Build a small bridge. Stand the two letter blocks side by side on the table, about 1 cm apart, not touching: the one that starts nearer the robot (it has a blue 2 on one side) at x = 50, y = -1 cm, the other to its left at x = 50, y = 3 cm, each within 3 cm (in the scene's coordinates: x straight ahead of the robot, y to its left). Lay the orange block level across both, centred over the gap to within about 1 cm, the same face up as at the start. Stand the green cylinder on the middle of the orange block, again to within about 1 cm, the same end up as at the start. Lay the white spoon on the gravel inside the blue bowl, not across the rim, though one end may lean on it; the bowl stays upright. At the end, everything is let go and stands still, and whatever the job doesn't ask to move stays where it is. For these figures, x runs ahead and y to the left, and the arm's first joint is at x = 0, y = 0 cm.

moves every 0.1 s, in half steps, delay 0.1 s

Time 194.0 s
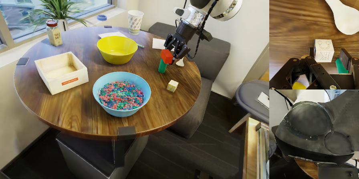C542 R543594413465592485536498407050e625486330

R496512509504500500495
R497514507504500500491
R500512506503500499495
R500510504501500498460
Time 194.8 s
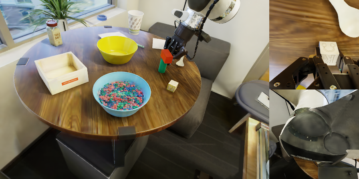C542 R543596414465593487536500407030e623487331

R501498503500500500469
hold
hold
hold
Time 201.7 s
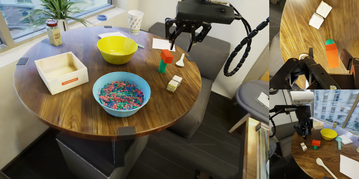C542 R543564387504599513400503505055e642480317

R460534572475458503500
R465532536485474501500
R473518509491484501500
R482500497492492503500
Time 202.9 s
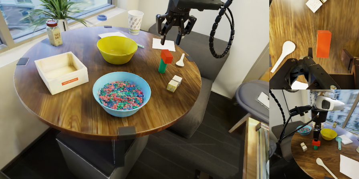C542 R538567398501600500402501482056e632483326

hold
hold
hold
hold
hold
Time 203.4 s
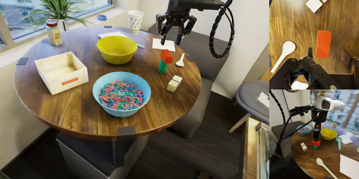C542 R538567398501600500402501482056e632483326

hold
R499516502
R499530502
R499554502502502501500
R499572504
R499574504
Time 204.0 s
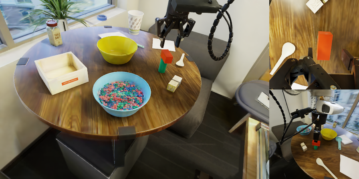C542 R538571398502600499402501482056e631483327

R499568502
R499544502
R501524503
R501508503503502503492
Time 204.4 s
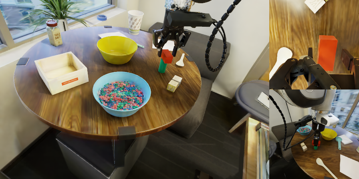C542 R538580398502600498402502482056e629484329

R502502501502502505492
R500502500502502505488
R500502500503502503495
R503502499503502503490
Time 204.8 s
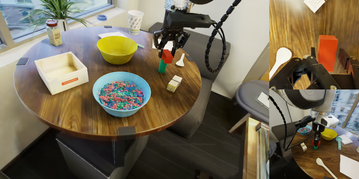C542 R537581399501600499402501482045e629484329

R503502497503502503495
R505500498502502501460
R506498496502502501462
R503496497500502500462
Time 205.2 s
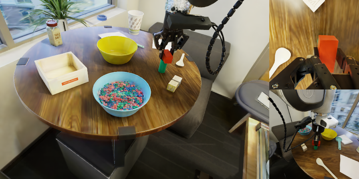C542 R537582399500600500402500482034e629484329

R503496499500502500468
R500498500500502500471
R498500499500500500471
R498502499500500500471
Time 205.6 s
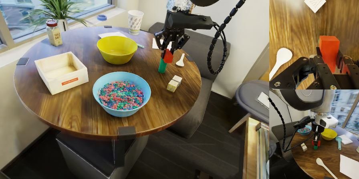C542 R538581399500600500402500483029e630484328

hold
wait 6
R500482494
R502464488500502500490
R509466465500526500490
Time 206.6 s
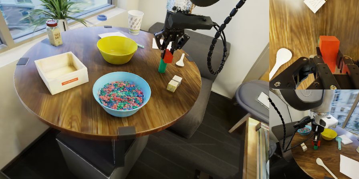C542 R538581398500600500402500483029e630483328

R520472443499548497490
R533490414497570497490
R542506394497580497490
R547516387499584497490
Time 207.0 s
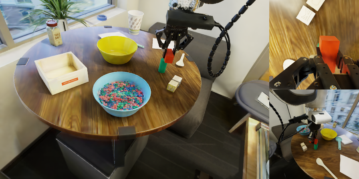C542 R539578391499600500400499508029e634482324

R547520387501584498490
R537532414502564501490
R529542440502544501490
R520544469502524501490
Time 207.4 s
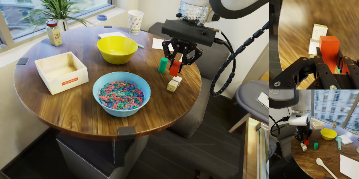C542 R543582376501600500411501545029e641480318

R513542488500512500490
R506526496
R501512498
hold
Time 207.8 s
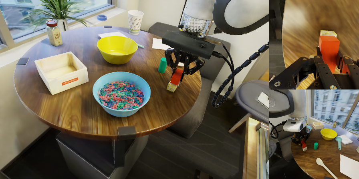C542 R546588373501600500414501552029e642480317

R496500500
hold
hold
hold
R499500504
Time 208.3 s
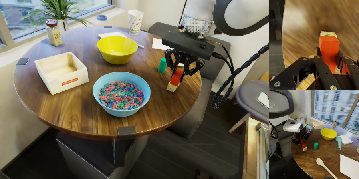C542 R546588373500600500414500552029e642480317

R499500504
R499500504
hold
hold
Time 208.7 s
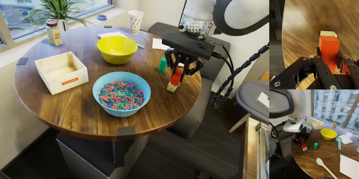C542 R546588373500600500415500552029e642480317

hold
R497500501500500500520
R497500501500500500520
R499500502500500500520
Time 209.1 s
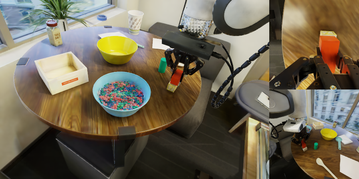C542 R546588373500600500415500552032e642480317

R499500502500500500514
R500482500
R500462500
R500444504
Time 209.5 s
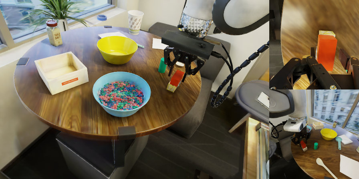C542 R545587374500600500415500552049e642480317

R504432506
R497434537
R489442569
R476454607499498497509
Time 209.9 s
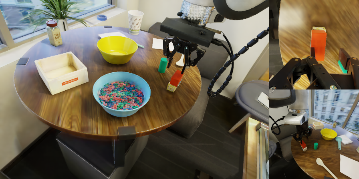C542 R542579377499600501415498553049e641480317

R466468635498496495509
R467496620496496494509
R470518596497496492500
R482522553496496494500
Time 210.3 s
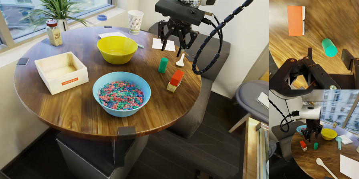C542 R538574394498600501416497554058e635482323

R491514522498494495500
R500500506498494495500
R504492500499494497500
R508490497499494497500
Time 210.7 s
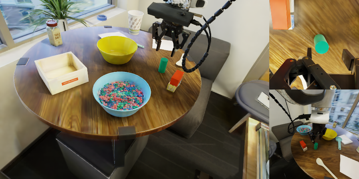C542 R535577399499600500416499554059e629484328

R510492495499494497500
R510494495
R508494497
R505496498
